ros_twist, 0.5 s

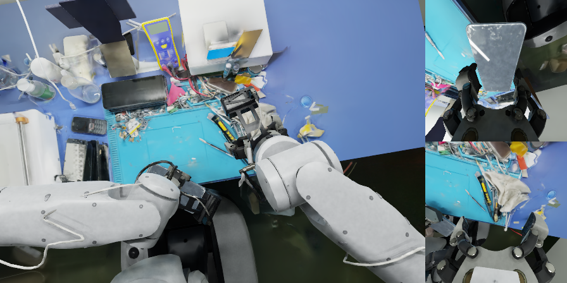R 325 -287 130, 33 8 -94, 23 -97 0, 121. L 224 -71 61, 0 0 -100, -81 59 0, 73. Camera 298 -192 711, 4 -1 -100, -17 -99 0

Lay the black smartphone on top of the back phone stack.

right_twist: {linear: {x: 0.000, y: 0.002, z: 0.000}, angular: {x: 0.01, y: 0.00, z: 0.00}}
right_gripper: {position: 0.121}
left_twist: {linear: {x: 0.103, y: 0.027, z: 0.027}, angular: {x: 0.00, y: 0.00, z: 0.46}}
left_gripper: {position: 0.060}
